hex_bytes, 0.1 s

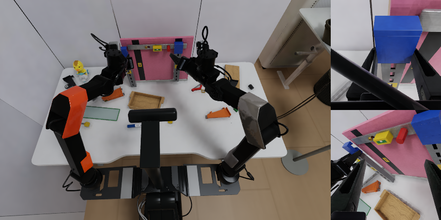R 46 519 552, -54 17 82, 74 57 37, 74. L -202 574 620, 0 29 96, 100 -6 2, 40. Camera 806, -1 87 49, 100 1 0

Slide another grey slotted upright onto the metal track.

80080080080080080044A80C7FA810800800800BD4
